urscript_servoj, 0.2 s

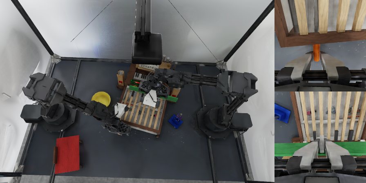R joints -15 9 4 4 76 -89, 86 -79 181, -8 2 -100, 24 97 0, 10. L joints -11 13 29 2 38 -86, -83 97 32, -5 -16 -99, -26 -95 16, 15. Camera -283 6 998, 43 0 -90, 4 -100 2
servoj([-0.2680, 0.1554, 0.0665, 0.0683, 1.3242, -1.5617]) # right
rq_move(214) # right
servoj([-0.1966, 0.2353, 0.5128, 0.0297, 0.6629, -1.5092]) # left
rq_move(192) # left

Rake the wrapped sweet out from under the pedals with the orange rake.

rq_move(255) # right
servoj([-0.1725, 0.2342, 0.5200, 0.0269, 0.6619, -1.4876]) # left
rq_move(255) # left
